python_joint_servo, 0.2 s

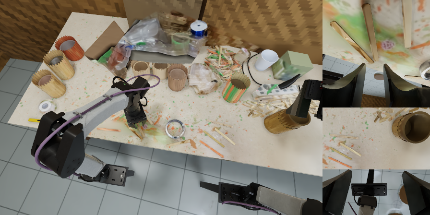R joints -12 85 111 -87 -5 -9, 273 -360 310, 50 -2 -87, -3 -100 1, 87. L joints -22 95 63 -59 0 -51, 230 189 54, -1 1 -100, 49 -87 -1, 30. Camera 38 53 747, 39 6 -92, 15 -99 0
right.servo_j([-0.210, 1.479, 1.937, -1.517, -0.086, -0.162])
right.gripper.move(0.087)
left.servo_j([-0.385, 1.664, 1.107, -1.028, 0.000, -0.888])
left.gripper.move(0.030)

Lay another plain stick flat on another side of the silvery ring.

left.servo_j([-0.344, 1.682, 1.055, -0.950, 0.000, -0.966])
